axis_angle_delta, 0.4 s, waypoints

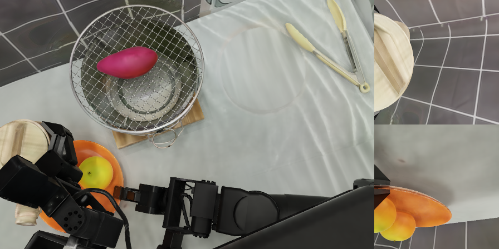R 207 179 39, 40 73 -55, 26 48 84, 5. L 329 285 225, 80 46 -39, 50 -87 0, 102. Camera 165 44 841, 17 -6 -98, -34 -94 0

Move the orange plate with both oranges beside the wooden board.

right position: 5.0 2.5 -0.3; rotation: 0.03 -0.01 -1.00 9.2; gripper: 0.0
left position: 0.0 0.0 0.0; rotation: -0.01 -0.86 0.51 0.1; gripper: 7.0
